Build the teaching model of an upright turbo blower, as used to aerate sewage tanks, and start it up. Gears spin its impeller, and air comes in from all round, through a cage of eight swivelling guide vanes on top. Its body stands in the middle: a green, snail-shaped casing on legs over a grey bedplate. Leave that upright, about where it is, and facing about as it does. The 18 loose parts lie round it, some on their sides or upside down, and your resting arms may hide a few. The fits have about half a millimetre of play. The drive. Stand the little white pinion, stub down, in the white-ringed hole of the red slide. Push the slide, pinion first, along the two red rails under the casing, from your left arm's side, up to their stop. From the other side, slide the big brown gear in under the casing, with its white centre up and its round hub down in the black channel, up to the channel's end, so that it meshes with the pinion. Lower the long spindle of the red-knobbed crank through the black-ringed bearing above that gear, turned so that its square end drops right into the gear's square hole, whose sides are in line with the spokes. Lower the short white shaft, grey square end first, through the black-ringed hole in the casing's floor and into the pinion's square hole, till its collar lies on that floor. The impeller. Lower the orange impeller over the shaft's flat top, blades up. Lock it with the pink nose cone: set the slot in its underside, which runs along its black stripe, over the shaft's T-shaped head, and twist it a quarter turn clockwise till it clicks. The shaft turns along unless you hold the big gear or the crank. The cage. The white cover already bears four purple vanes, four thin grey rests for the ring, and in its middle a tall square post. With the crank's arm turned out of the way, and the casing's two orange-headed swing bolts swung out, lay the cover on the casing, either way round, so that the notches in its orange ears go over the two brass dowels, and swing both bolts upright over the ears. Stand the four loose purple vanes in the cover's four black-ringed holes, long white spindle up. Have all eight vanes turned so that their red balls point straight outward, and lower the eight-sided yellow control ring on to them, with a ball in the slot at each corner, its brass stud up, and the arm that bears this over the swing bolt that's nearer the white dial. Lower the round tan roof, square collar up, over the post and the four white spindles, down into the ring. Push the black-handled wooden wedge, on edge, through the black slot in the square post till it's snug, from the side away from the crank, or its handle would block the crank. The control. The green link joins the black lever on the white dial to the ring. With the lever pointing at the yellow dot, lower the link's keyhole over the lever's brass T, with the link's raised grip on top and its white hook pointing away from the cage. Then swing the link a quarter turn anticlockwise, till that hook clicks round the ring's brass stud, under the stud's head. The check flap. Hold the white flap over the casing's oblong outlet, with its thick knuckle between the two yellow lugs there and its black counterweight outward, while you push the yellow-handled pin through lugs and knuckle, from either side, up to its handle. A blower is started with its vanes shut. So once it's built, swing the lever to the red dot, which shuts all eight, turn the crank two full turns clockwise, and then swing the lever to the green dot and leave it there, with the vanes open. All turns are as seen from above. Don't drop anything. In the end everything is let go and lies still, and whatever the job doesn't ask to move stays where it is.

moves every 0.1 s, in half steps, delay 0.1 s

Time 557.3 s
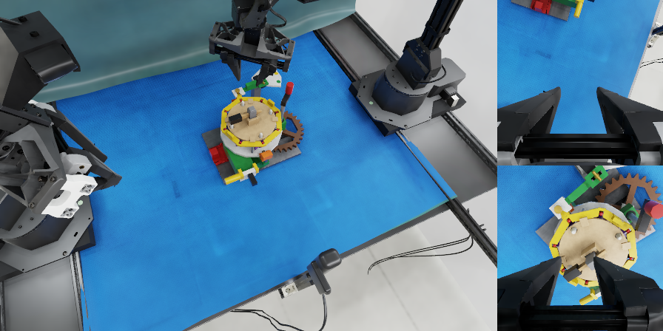C563 R508610359494599510596509474033 L459582287544588519565484425037

R519516555485528500500 L500474477472502487500
R526518557484532500500 L498472469467504484500
R532520564480538503500 L495480466461504480500
R534520572478542504500 L494498464459504480500
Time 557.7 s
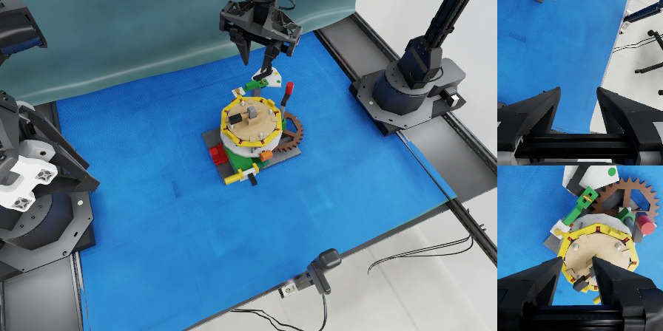C563 R511609368491600501590508457031 L456577283551586501561465429037

R530526558482538503495 L498538476472502487500
R527528546484532502495 L503568487484500494500
R524530535485528500500 L507582494493500498500
R517528524489520499500 L510560497
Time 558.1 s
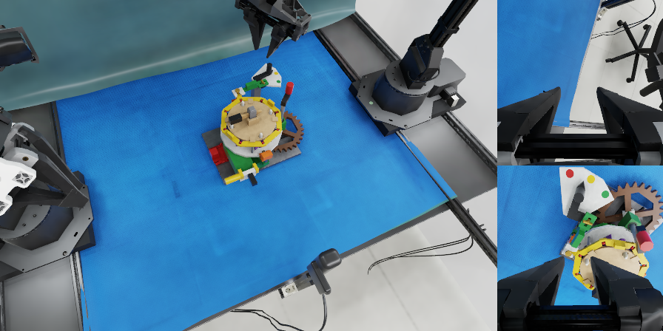C563 R516610378485599494578508438027 L453583278557581486557449435037

R520534528489524499500 L511532501
R525540530485528500500 L513512501
R523538531487528499500 L513506503
R517544524489524499500 L513504503
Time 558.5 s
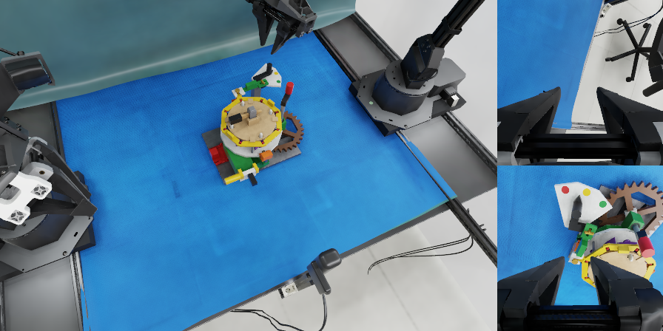C563 R519611382480598490569506428027 L453588278557581485557448436037

R514548515491518498500 L513504503
R511548509493514496500 L513504503
R508542508495512495500 L511504503
R508542508495512495500 L509504502
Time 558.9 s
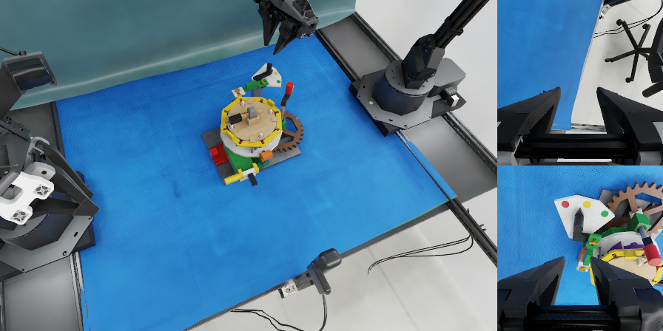C563 R521615385477597488562505422027 L454588278557581486557448436037

R508542508495510495500 L504502501
R508540508495510495500
R510540506492512494500
R507534504494508493500
